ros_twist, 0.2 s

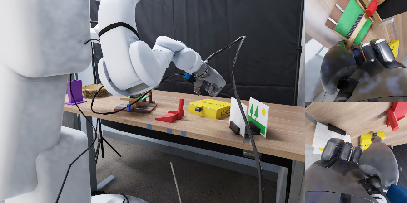R 380 -337 143, 41 32 -86, -54 84 5, 40, tips -49 -141 237, -46 -189 237, -20 -146 137, 1 -147 132, 19 -153 122. L 382 46 105, 31 37 -88, 25 -92 -30, 16, tips -32 157 230, -32 182 231, -8 146 136, 12 148 131, 31 154 121. Camera -554 -615 336, 85 48 -23, 50 -87 1

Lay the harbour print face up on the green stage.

right_twist: {linear: {x: -0.003, y: -0.129, z: 0.015}, angular: {x: -0.19, y: 0.21, z: -0.11}}
right_gripper: {position: 0.034}
right_thumb: {thumb_x: 0.008, thumb_y: -0.019, thumb_z: -0.005}
right_index: {index_x: 0.003, index_y: 0.008, index_z: -0.002}
right_middle: {middle_x: 0.000, middle_y: 0.000, middle_z: 0.000}
right_ring: {ring_x: 0.000, ring_y: 0.000, ring_z: 0.000}
right_little: {little_x: 0.000, little_y: 0.000, little_z: 0.000}
left_twist: {linear: {x: 0.000, y: 0.000, z: 0.000}, angular: {x: 0.00, y: 0.00, z: 0.00}}
left_gripper: {position: 0.000}
left_thumb: {thumb_x: 0.000, thumb_y: 0.000, thumb_z: 0.000}
left_index: {index_x: 0.000, index_y: 0.000, index_z: 0.000}
left_middle: {middle_x: 0.000, middle_y: 0.000, middle_z: 0.000}
left_ring: {ring_x: 0.000, ring_y: 0.000, ring_z: 0.000}
left_little: {little_x: 0.000, little_y: 0.000, little_z: 0.000}
